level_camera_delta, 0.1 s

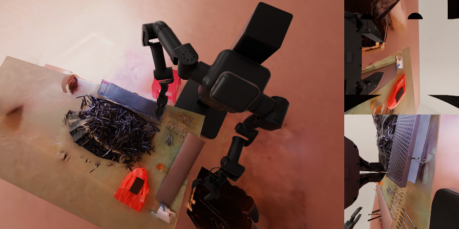R -109 1063 190, -27 63 -73, 96 13 -24, 3. L 180 1032 -390, -54 54 -65, -78 -3 62, 108. Camera 1186, 0 98 18, 100 0 0

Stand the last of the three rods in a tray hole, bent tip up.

R500505500500500500498
